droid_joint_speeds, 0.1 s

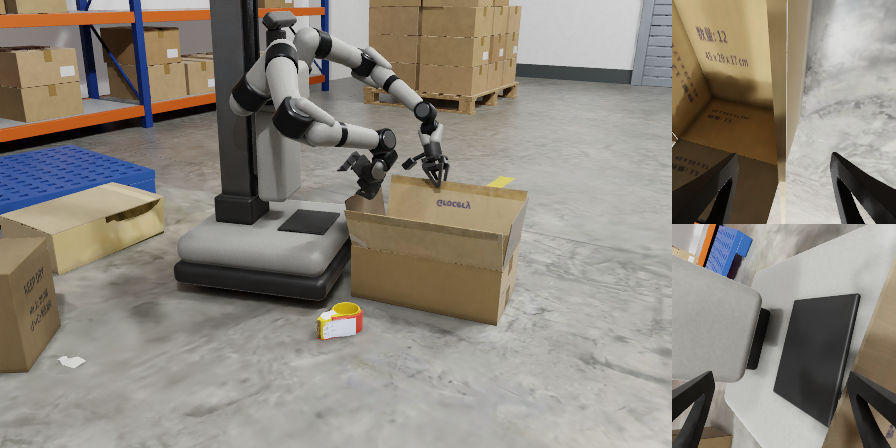R joints -45 50 -65 -115 34 46 -83, 263 -28 356, -76 50 -41, 58 23 -79, 89. L joints -61 52 -76 -84 -78 -37 -6, 510 201 298, 30 -32 -90, 16 95 -28, 60. Torso joints 66. Base. Camera 713 -1783 877, -25 90 -34, 96 27 0

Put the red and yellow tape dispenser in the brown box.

[-0.27, 0.34, 0.00, -0.12, 0.00, 0.11, 0.00, 0.01, -0.12, 0.09, 0.00, -0.06, 0.06, -0.10, 0.00, 0.00, 0.000, 0.000, 0.000, 0.00]
